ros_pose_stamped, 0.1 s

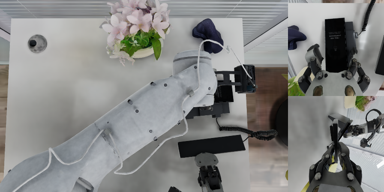R 244 -178 94, 90 11 -43, 43 6 90, 9. L 432 -198 81, 2 -42 -91, -100 -4 0, 91. Camera 363 4 700, 8 -2 -100, 1 -100 2
right_pose: {position: {x: 0.2444, y: -0.1783, z: 0.0943}, orientation: {x: 0.559, y: 0.634, z: 0.399, w: 0.355}}
right_gripper: {position: 0.0093}
left_pose: {position: {x: 0.4323, y: -0.1978, z: 0.0809}, orientation: {x: 0.703, y: -0.678, z: 0.156, w: 0.149}}
left_gripper: {position: 0.0906}

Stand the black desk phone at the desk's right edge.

right_pose: {position: {x: 0.2537, y: -0.1458, z: 0.0754}, orientation: {x: 0.572, y: 0.631, z: 0.389, w: 0.351}}
right_gripper: {position: 0.0000}
left_pose: {position: {x: 0.4257, y: -0.1874, z: 0.1144}, orientation: {x: 0.703, y: -0.676, z: 0.157, w: 0.153}}
left_gripper: {position: 0.0909}
